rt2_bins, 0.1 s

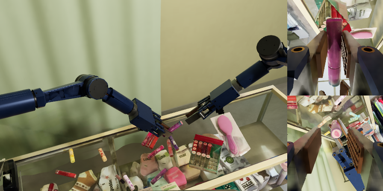R 523 -131 281, -9 74 -67, -92 20 34, 31. L 513 -52 225, 15 -65 -74, 99 16 7, 15. Camera -120 30 936, 76 0 -65, -1 -100 -2

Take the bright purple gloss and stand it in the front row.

0 129 127 128 128 127 127 146 129 128 129 127 128 129 222
